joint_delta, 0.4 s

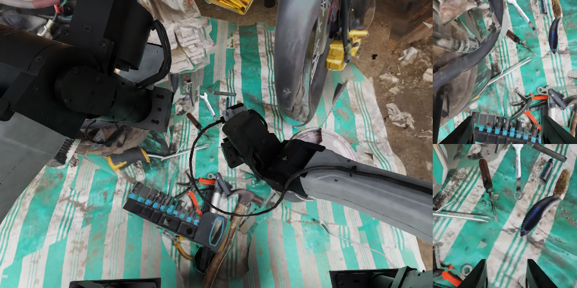R joints 48 111 73 -14 15 18, 363 19 194, 59 25 -76, 40 -92 1, 30. L joints -22 93 97 -69 -6 -7, 353 185 364, 43 -7 -90, -24 -97 -4, 53. Camera 133 76 715, 39 -2 -92, -3 -100 1

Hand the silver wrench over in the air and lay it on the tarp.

R516388413476508516501 L500500500501499500501
